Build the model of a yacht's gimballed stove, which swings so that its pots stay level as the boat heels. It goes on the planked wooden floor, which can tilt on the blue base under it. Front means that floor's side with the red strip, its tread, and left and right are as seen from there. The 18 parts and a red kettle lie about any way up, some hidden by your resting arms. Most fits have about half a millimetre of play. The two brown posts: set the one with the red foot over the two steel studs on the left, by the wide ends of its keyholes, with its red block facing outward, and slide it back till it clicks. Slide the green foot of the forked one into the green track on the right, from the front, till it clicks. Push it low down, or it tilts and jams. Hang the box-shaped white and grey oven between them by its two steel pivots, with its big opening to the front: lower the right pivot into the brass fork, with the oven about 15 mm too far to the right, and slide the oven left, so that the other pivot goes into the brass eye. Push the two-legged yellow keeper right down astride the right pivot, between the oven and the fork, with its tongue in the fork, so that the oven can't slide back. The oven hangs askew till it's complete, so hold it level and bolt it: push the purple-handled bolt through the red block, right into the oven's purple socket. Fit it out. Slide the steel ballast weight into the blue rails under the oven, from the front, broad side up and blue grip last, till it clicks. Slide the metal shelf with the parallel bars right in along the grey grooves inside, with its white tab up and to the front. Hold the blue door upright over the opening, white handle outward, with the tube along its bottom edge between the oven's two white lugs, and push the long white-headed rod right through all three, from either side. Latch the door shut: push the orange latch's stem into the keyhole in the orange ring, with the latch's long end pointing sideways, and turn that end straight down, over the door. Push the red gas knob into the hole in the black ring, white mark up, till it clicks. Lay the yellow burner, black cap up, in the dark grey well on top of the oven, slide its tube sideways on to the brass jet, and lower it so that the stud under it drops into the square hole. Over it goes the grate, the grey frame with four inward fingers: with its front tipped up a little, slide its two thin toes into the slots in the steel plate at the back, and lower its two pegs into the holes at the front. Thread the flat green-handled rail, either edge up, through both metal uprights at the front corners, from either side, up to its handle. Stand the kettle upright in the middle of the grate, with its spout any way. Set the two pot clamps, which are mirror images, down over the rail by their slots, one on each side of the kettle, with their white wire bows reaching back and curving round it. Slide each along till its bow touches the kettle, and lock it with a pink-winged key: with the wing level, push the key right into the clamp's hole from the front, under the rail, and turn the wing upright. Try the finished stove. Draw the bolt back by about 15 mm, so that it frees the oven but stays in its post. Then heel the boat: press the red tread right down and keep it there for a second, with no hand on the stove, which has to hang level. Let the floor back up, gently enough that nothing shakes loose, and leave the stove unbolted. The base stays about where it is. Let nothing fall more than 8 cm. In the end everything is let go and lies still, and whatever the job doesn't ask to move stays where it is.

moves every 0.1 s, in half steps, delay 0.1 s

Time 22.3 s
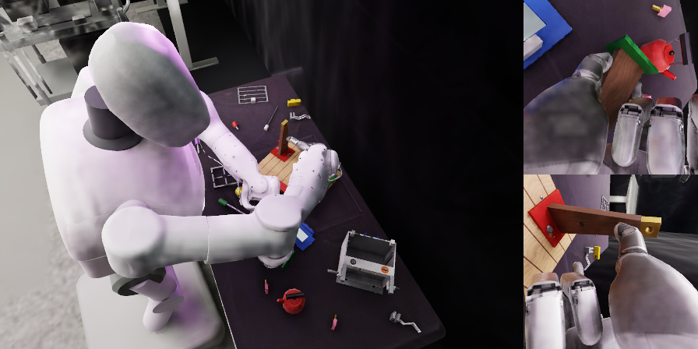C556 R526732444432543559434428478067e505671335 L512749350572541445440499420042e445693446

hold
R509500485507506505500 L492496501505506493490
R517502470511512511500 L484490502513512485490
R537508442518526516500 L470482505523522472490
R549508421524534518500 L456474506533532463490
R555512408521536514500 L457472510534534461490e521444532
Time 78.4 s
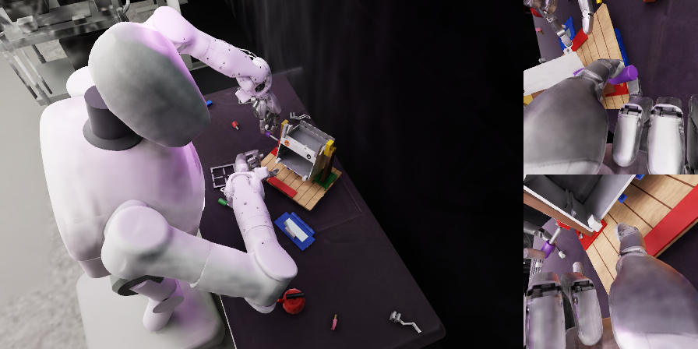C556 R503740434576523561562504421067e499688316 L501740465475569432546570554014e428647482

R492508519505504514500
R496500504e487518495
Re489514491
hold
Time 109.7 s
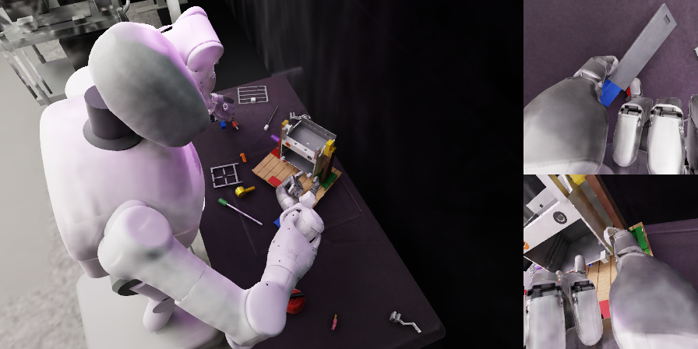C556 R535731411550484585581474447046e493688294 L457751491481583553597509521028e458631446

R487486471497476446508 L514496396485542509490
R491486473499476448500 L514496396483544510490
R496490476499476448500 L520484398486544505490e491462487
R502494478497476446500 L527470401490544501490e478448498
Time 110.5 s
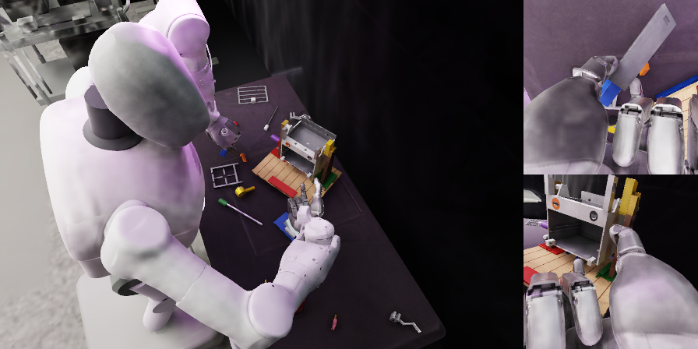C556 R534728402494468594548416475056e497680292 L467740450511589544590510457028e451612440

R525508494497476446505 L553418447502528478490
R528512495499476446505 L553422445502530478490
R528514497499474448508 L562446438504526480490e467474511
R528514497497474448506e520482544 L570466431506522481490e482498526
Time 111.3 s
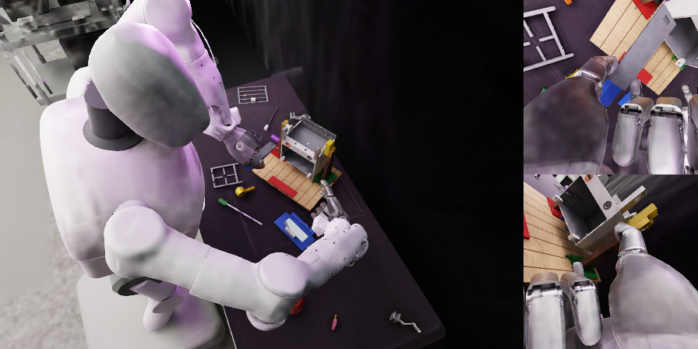C556 R543732399450490586491402484067e504674305 L494726423544579542574495433028e447607441

L563562440506494499490
Re505488508 L562562438508496499490
Re507486509 L551562467e535586505
L540562498502498500490e519584534
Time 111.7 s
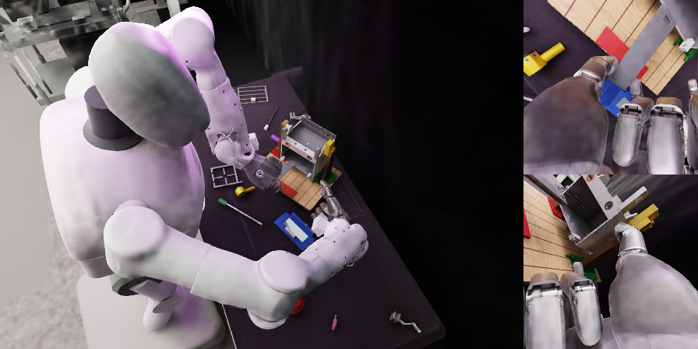C556 R543732399450490586491402483068e504673305 L508739411543577547575498434028e457623439

L521536510
L504510500
hold
hold
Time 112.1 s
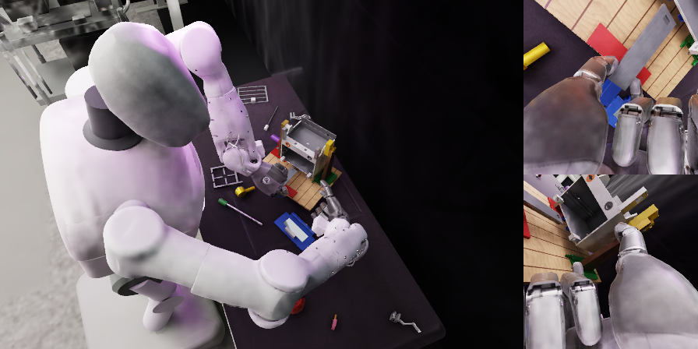C556 R543732399450490586491402483068e504672306 L512745412543577548576498435028e459632443

hold
hold
hold
L502498500
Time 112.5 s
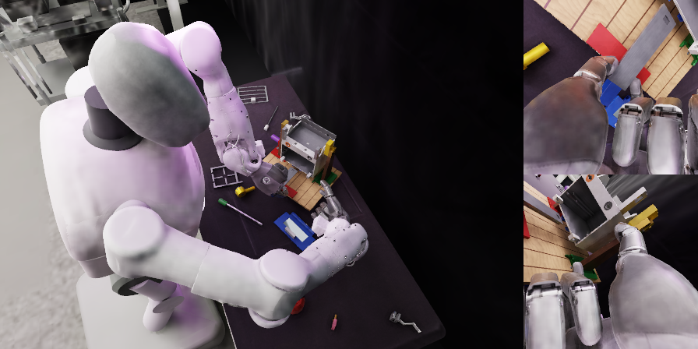C556 R543732399450490586491402483068e505672306 L512745412543577548576498435028e459632443

L504496500
Le494510521
Le494512523
hold
hold
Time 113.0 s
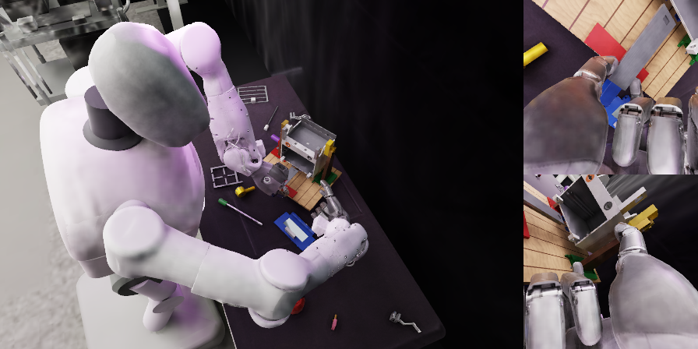C556 R543732399450490586491402483068e505672306 L512745412543576548576498435028e459633445

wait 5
L498500500500500498490
hold
L500500502e491520531
L502500504e488526541
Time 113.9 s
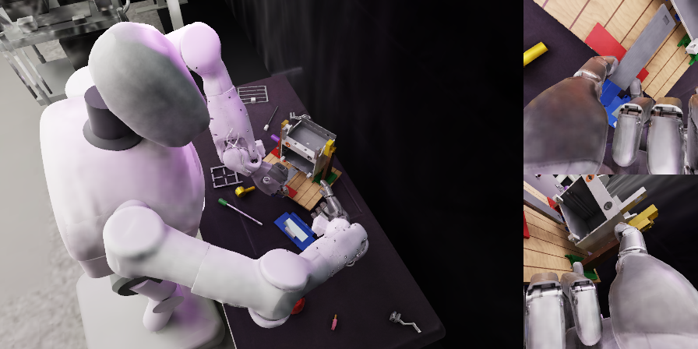C556 R543732399450490586491402483068e505672306 L512745412543576548576497435028e458634446

L505500508
L507500505
L507500505e487524531
L505500506e484530540
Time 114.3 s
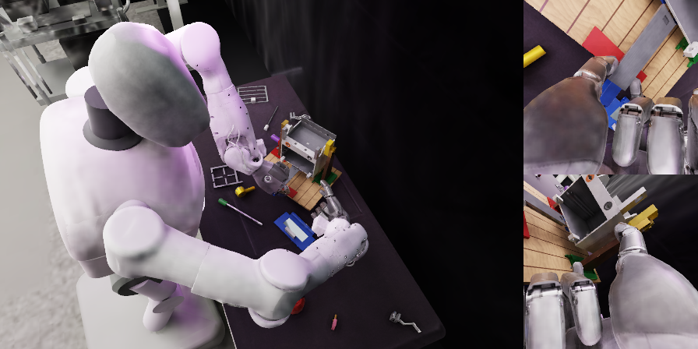C556 R543732399450490586491402483068e505672306 L513745413543576548576497435028e457637451

L505500510
L505498508
L504498504
L504498504e488520523
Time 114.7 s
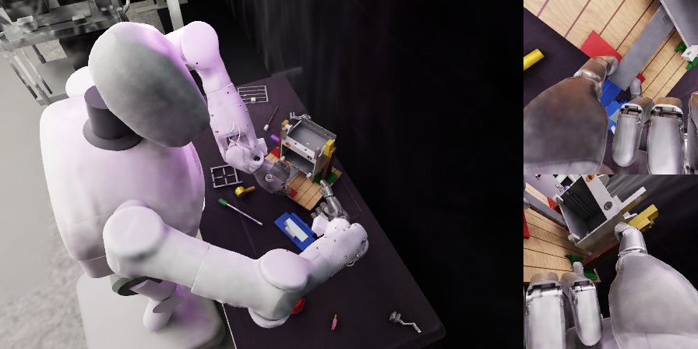C556 R543732399450490586491402483068e505672306 L514745414543577548576498435028e455640455

L507500505e487524527
L505500510
L505498508
L505498506
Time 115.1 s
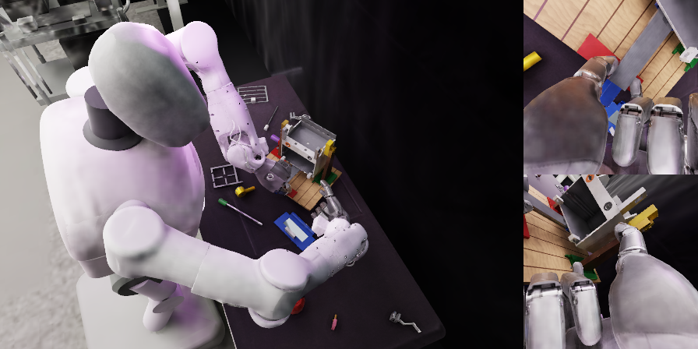C556 R543732399450490586491402483068e505672306 L515745415543577548576497435028e454642458

L507498507e490516517
L507500507e488518519
L505500508
L503498506
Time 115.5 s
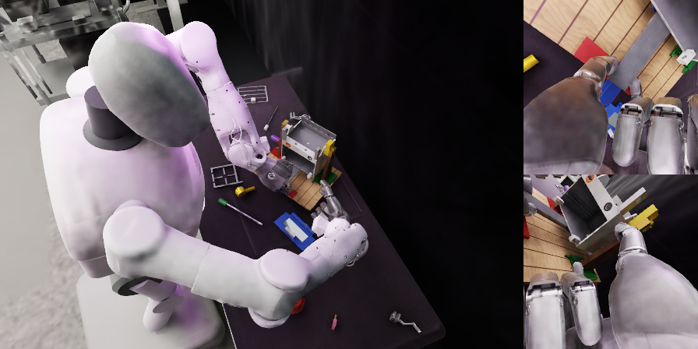C556 R543732399450490586491402483068e505672306 L516745416543577548576497435028e453644459

L500498504
hold
hold
hold
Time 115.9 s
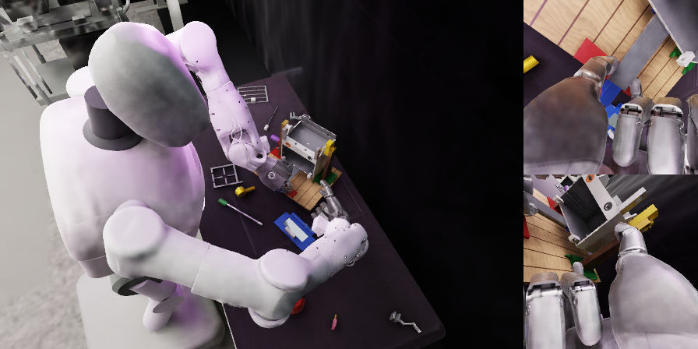C556 R543732399450490586491402483068e505672306 L516745416543577548576497435028e453644460

hold
hold
hold
hold
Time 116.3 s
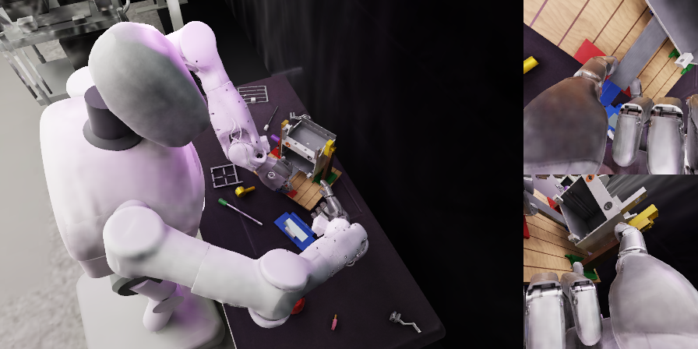C556 R543732399450490586491402483068e505672306 L516745416543576548576497435028e452644460

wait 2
L505500506
L509500509
L509500511
L509500509
L509500509
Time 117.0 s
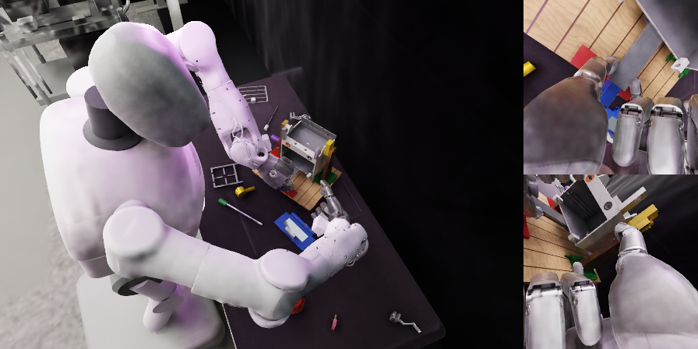C556 R543732399450490586491402483068e505672306 L517745418543576548576497435028e452644461

L505500506
L504500504
L505500506
L507500505
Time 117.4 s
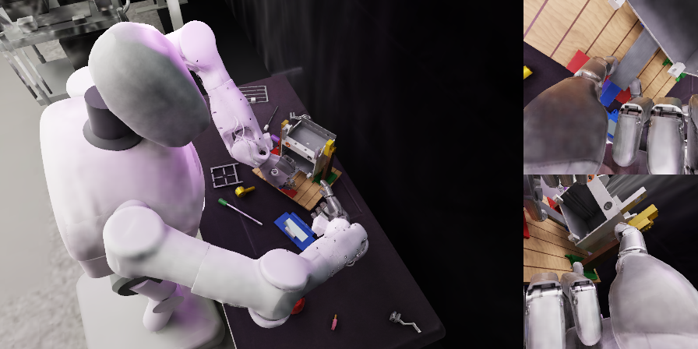C556 R543732399450490586491402483068e505672306 L519745419543576548576497435028e452644461

L507500505
L505500506
L505500506500502500490
L505500506
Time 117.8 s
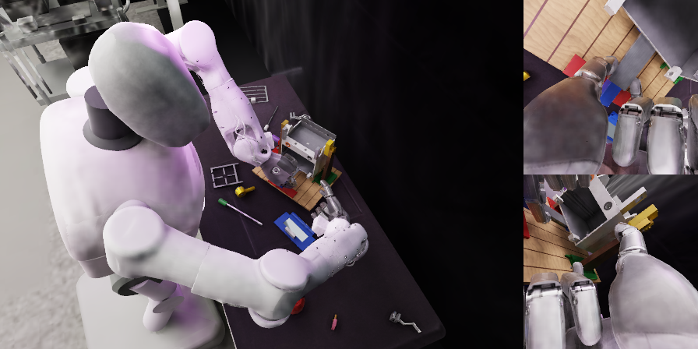C556 R543732399450490586491402483068e505672306 L520745421544576548576497435028e452644461

L504500504
L504500504
L505500506
L505500506
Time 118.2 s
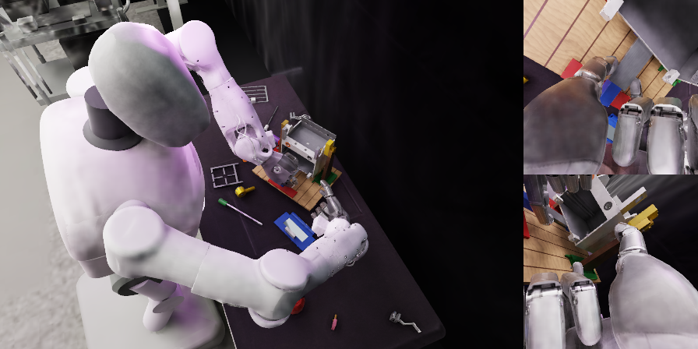C556 R543732399450490586491402483068e505672306 L521745422544576548576497435028e452644461

L505500506
L504500504
hold
hold
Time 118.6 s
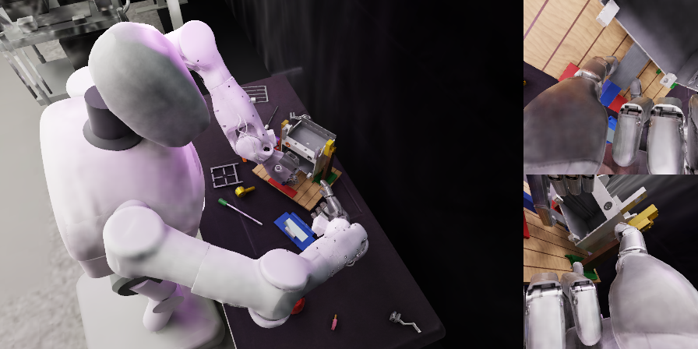C556 R543732399450490586491402483068e505672306 L521745423544576548576497435028e452644461

hold
hold
L502498502500500500527
L502496504500500500527
L498476500500500500517
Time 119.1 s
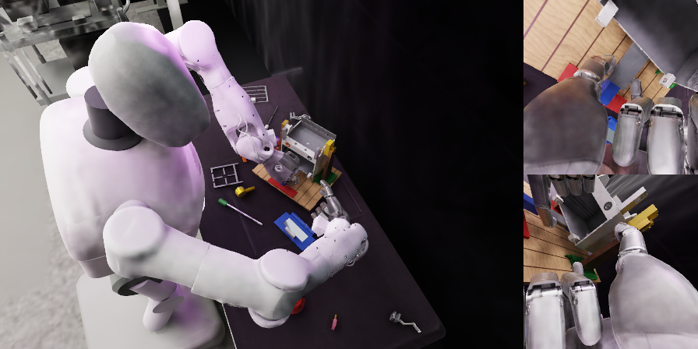C556 R543732399450490586491402483068e505672306 L522745423544576548576497435040e451643461

L496458496
L493452495
L491454493
L491454493
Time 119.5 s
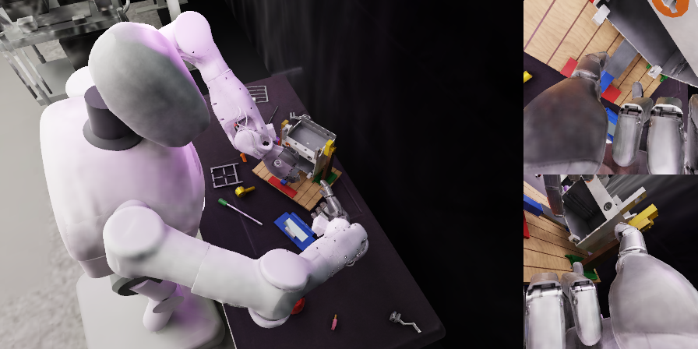C556 R543732399450490586491402483068e505672306 L521736422544576548576497435049e450638463

L491454495
L496474498
L498494500
hold
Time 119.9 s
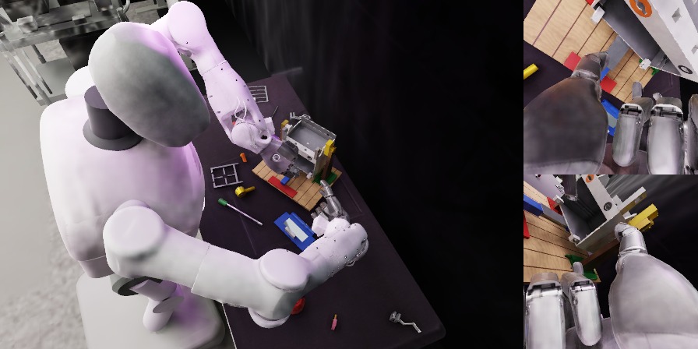C556 R543732399450490586491402483068e505672306 L520729421544576548576497435049e447633464

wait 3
L493506495500500500493
L487510489502502500493
L476518480504504500478
L467524473504506500481
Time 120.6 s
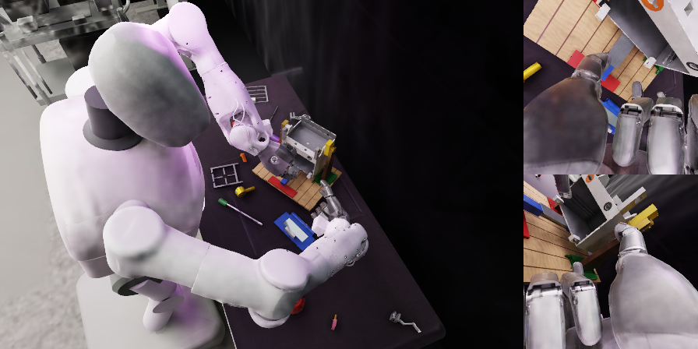C556 R543732399450490586491402483068e505672306 L517731420544576548575498434039e448634463

L463528469504506500476
L463528469506506499485
L470546463510512499488
L480564458512518497500e529550471
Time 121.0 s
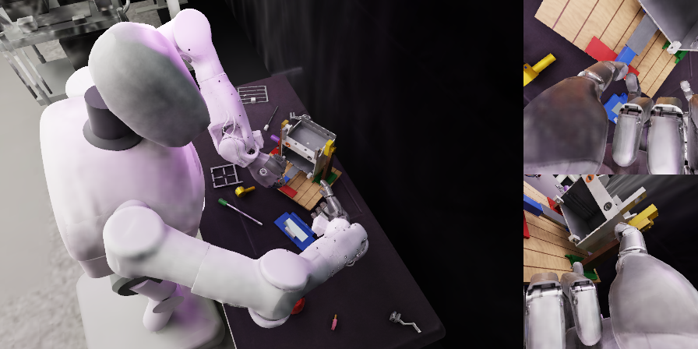C556 R543732399450490586491402483068e505672306 L510737413547573549572500431002e451638461

L514562481510518497500e525548471
L545554506508514497500
L540528514504508498500
L522508518
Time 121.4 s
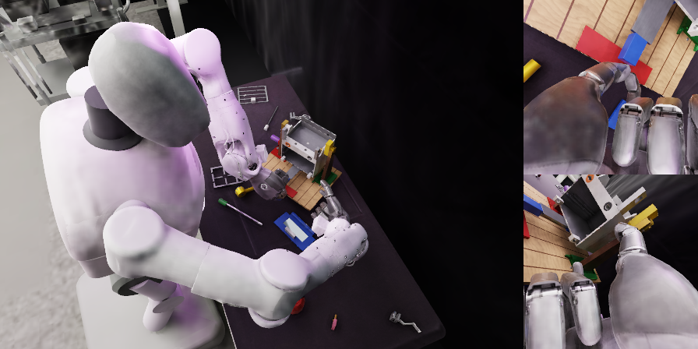C556 R543732399450490586491402483068e505672306 L514749411554569548564504423000e456645455

L518500522
L518500522e503488494
L518500522e505486489
L520498520
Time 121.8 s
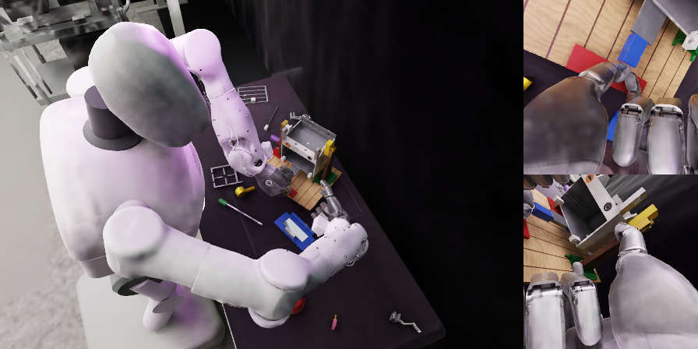C556 R543732399450490586491402483068e505672306 L518749415554569548564504423000e456645455

L518498520
L518500520
L518500522
L518500520
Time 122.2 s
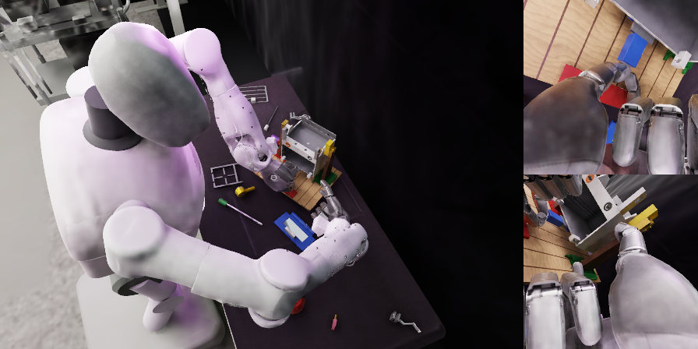C556 R543732399450490586491402483068e505672306 L522749420554569548564504423000e456644455

L511500513e503492492
L502500504e505492489
hold
hold
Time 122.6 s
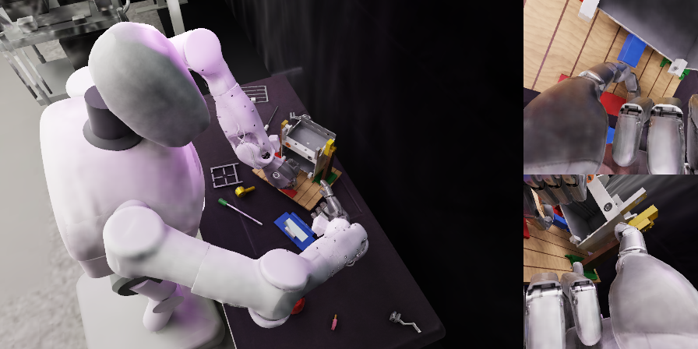C556 R543732399450490586491402483068e505672306 L524749422555569548563503423000e456643454

hold
L493498493
L484500483
L482500476
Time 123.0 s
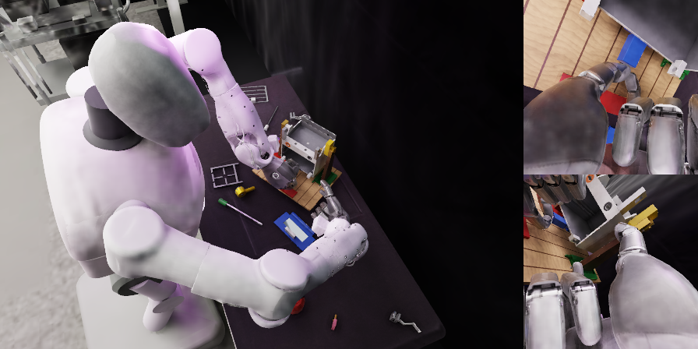C556 R543732399450490586491402483068e505672306 L523749421554569548564504423000e456643454

L481500474
L489500485
L495500494
hold
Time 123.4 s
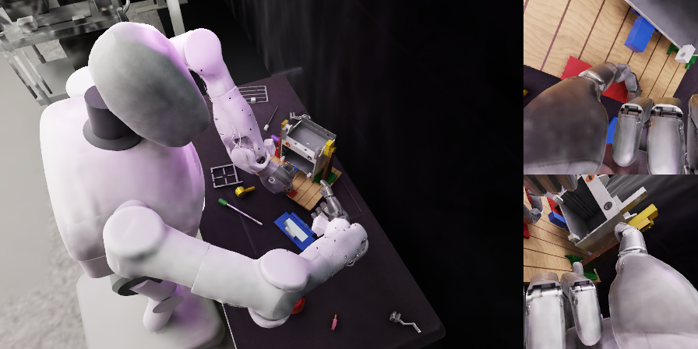C556 R543732399450490586491402483068e505672306 L520749417554569548564504423000e456643453

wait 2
L489498511492492501514
L476496522486484501506
L454492549474470502506
L438490566462460504500
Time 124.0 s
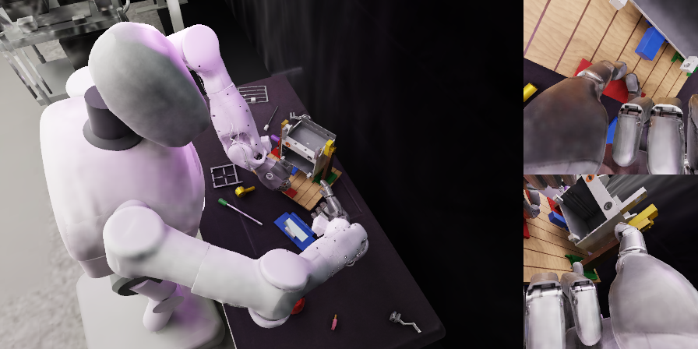C556 R543732399450490586491402483068e505672306 L516749421549573547570498429006e453643459

L433488575460456504506
L433488573460454504506e397516594
L433488573460454504509e382522590
L431490575460454504507
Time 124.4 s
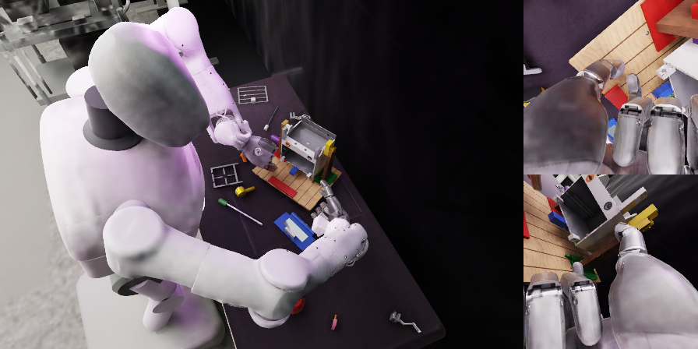C556 R543732399450490586491402483068e505672306 L501746436533587537589484458012e435644477

L433488573460454502507
L433488575460454502505
L439490580462454500500e371516533
L448492583464452497500e375520520
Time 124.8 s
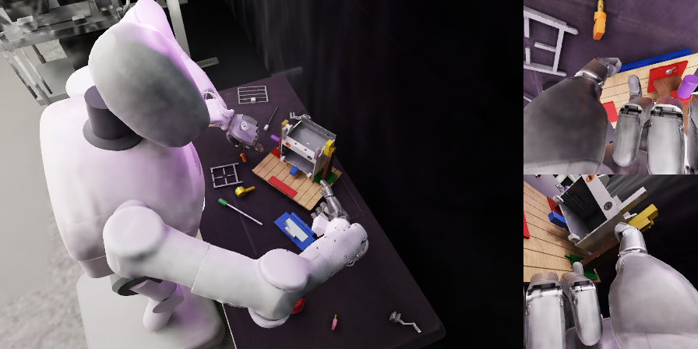C556 R543732399450490586491402483068e505672306 L487744452522596519598479497020e410645488

L458498590465450495500
L471502595469450491500
L486506600475450488500
L498508603479450486500
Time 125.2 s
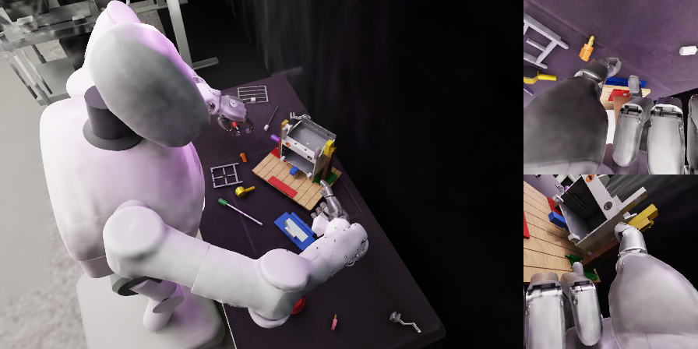C556 R543732399450490586491402483068e505672306 L480744471523597503590478538020e390649490

L506510602481452486500
L508512602483452486500
L510512600485452485506
L510512600485452485506
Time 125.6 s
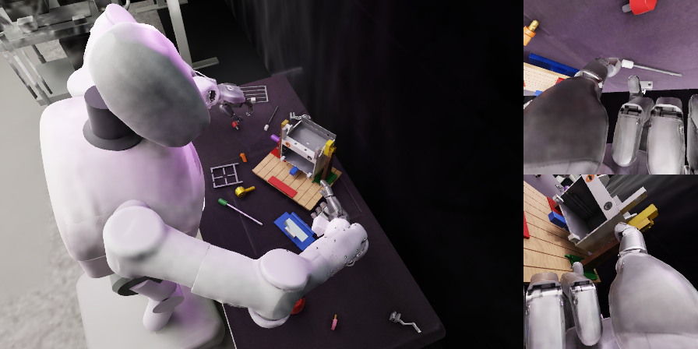C556 R543732399450490586491402483068e505672306 L481746494533595499567477571021e389651490

L512512599482452484506
L512512599482454484500
L511512597485454485505
L511512597485452485500
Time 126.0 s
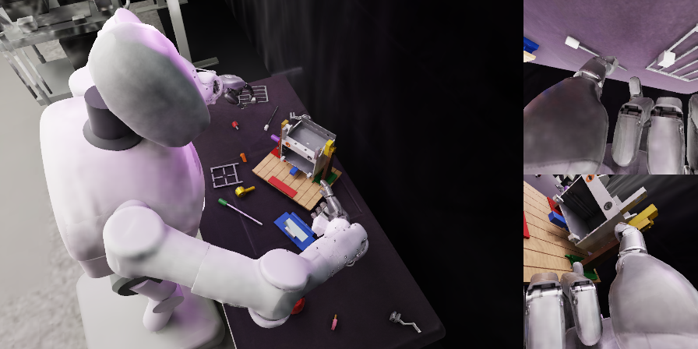C556 R543732399450490586491402483068e505672306 L483748516543590502534482592028e394655490

L509510571487466489500
L506506546491480493500
L504502520496490496500
hold
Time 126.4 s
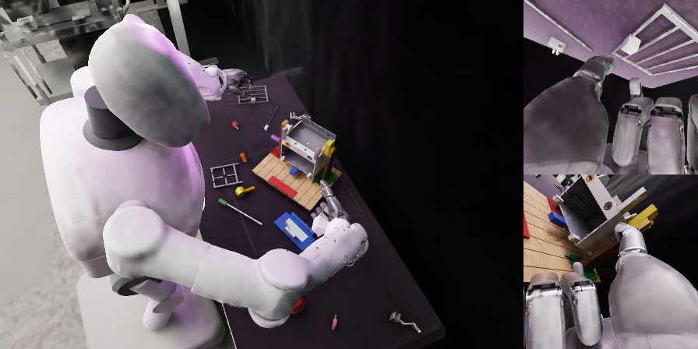C556 R543732399450490586491402483068e505672306 L485749530549587505511488599030e398659490

hold
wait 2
L508520499
L514540499502502498500
L516544496502502498495
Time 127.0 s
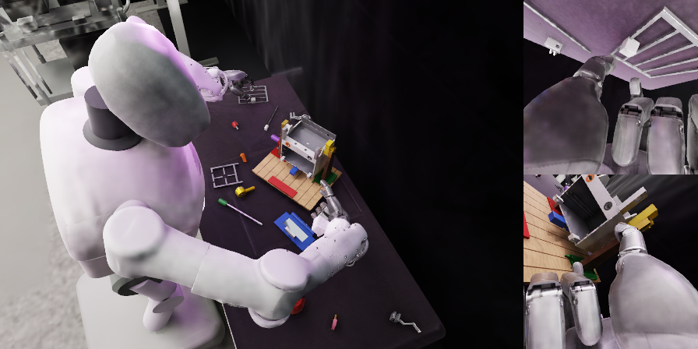C556 R543732399450490586491402483068e505672306 L486752530549587505510488599030e401660489

L514540499500500500495
L510530499
L506520499
L504510500
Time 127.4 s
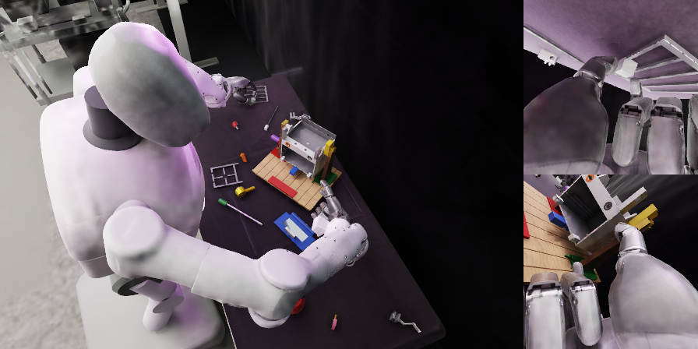C556 R543732399450490586491402483068e505672306 L488760530550587505511488599028e406666487

hold
hold
hold
hold
L500500500500500500481
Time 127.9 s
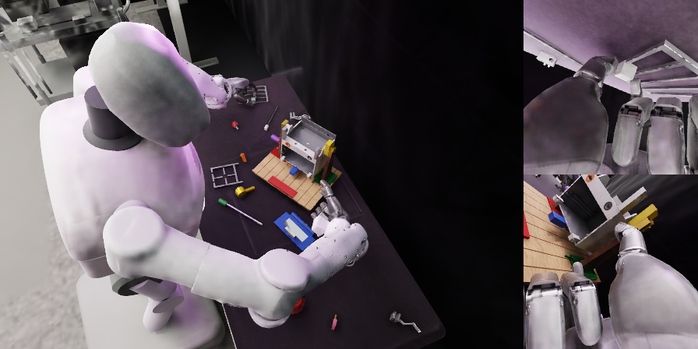C556 R543732399450490586491402483068e505672306 L489760530550587505511488599028e407667487

L500500500500500500481
L500500500500500500494
L500500500500500500494
L500500500500500500494
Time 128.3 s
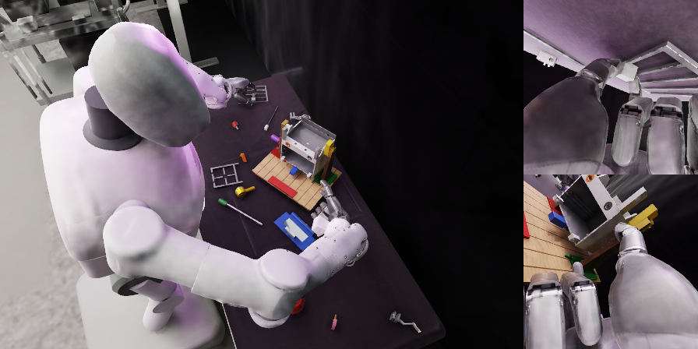C556 R543732399450490586491402483068e505672306 L489760530550587505511488599016e407667487

L500496500
L500490500
L500480502
L500472502
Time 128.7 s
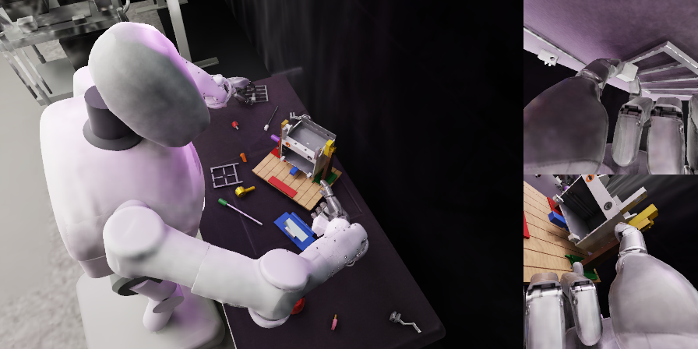C556 R543732399450490586491402483068e505672306 L489759529550587505511488599016e406666487

L498464502
L498458502
L500474502
L500492502
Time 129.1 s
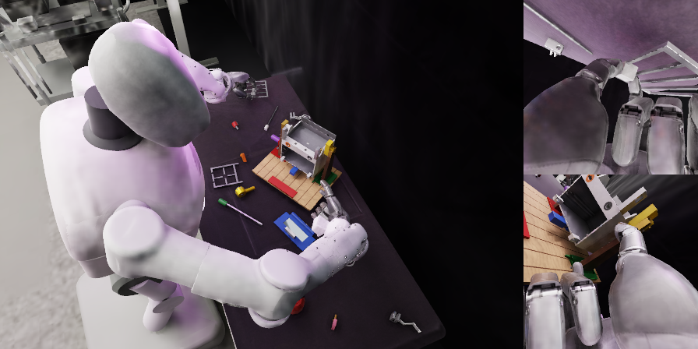C556 R543732399450490586491402483068e505672306 L489752530550587505511488599016e403661489

hold
hold
L500494484494502499490
L501490466486502497490
L500478434474504497490
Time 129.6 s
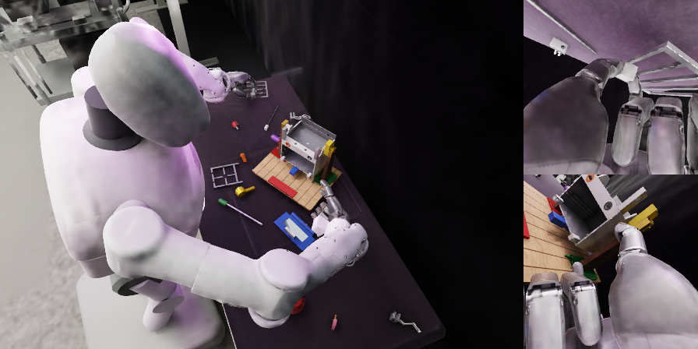C556 R543732399450490586491402483068e505672306 L489751527550587502512492599016e401660489

L499470410466506497490
L497466404466508497490
Re505488508 L495466402466508499490
Re505486510 L493466404468510501490
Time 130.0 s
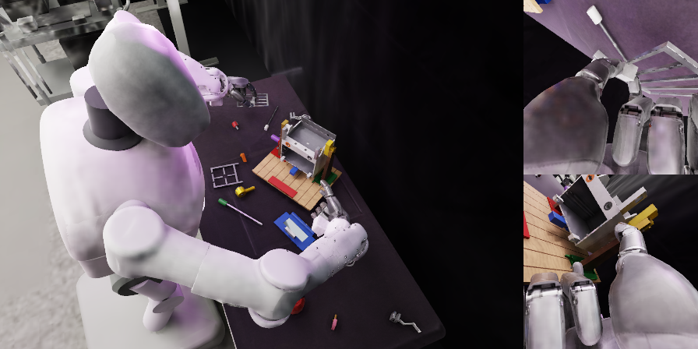C556 R543732399450490586491402483068e505672306 L488745507551583478517516597016e393656490

L493466404470512501490
L491466404470514503490
L491466402470516505490
L489466403475520506490
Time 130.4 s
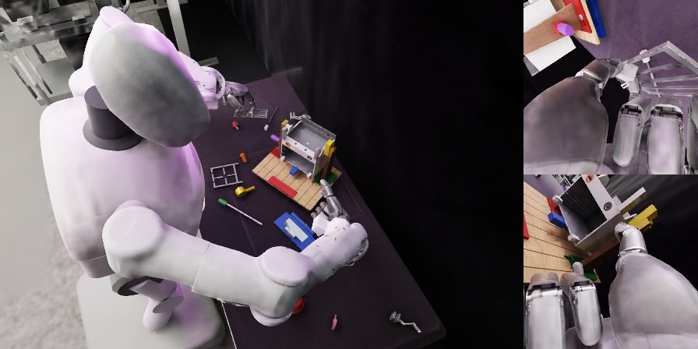C556 R543732399450490586491402483068e505671307 L487738486545576454526538589016e386653490

L487466403477522508490
L487466403477526508490
L486468401479530510490
R489498495490506505500e505472487 L497472402481530508490
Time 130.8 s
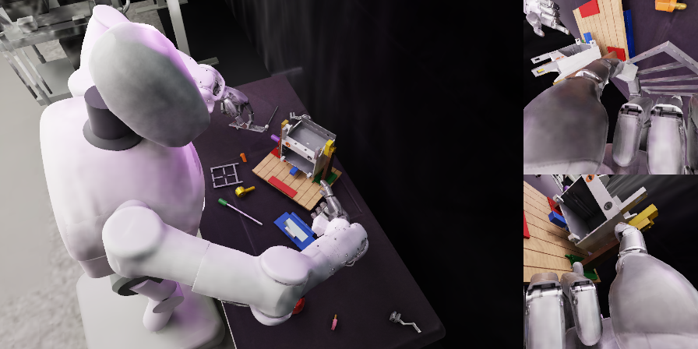C556 R543732399450490586491402483068e505669306 L484731464530569434538555574016e384651489

R477496490483510510500e503458472 L510474399478530504490
R456492480470520519496 L518476398478530502490
R437492474456528526500 L522478397480528502490
R435490470454530527492 L524484397482526502490
